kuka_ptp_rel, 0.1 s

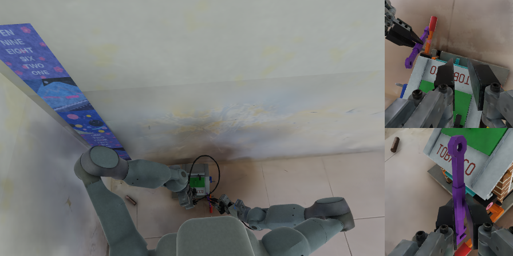R joints -26 31 -82 103 54 18 13, 262 -66 151, 43 69 -58, 74 -64 -21, 12. L joints -38 -65 109 -115 -3 1 34, 257 30 254, -14 -21 -97, -19 96 -18, 15. Camera 64 36 1572, 41 -3 -91, -8 -100 -1

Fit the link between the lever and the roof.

R: PTP_REL {A1 0.54, A2 -1.13, A3 0.41, A4 -1.25, A5 3.47, A6 -0.02, A7 -3.93}
R: GRIP(0.0)
L: GRIP(15.2)
